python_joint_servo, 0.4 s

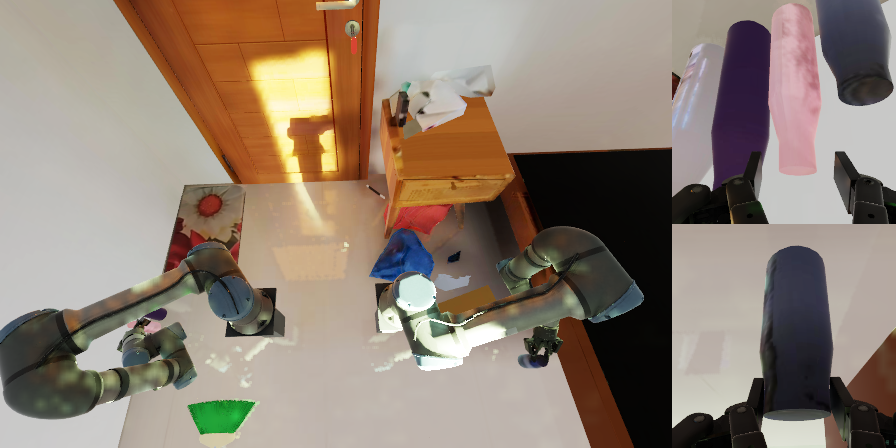R joints -165 -158 -101 -25 46 -70, -180 -844 151, -72 -1 -69, 0 -100 2, 46. L joints 36 -161 -125 33 45 242, -3 814 195, 44 59 -68, -81 58 -3, 52. Camera -196 -46 1429, 46 0 -89, -4 -100 -2
right.servo_j([-2.887, -2.749, -1.768, -0.438, 0.800, -1.227])
right.gripper.move(0.046)
left.servo_j([0.627, -2.803, -2.178, 0.574, 0.789, 4.231])
left.gripper.move(0.052)

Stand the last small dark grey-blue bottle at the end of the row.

right.servo_j([-2.911, -2.485, -2.069, -0.447, 0.854, -1.146])
right.gripper.move(0.006)
left.servo_j([0.801, -2.541, -2.457, 0.505, 0.897, 4.188])
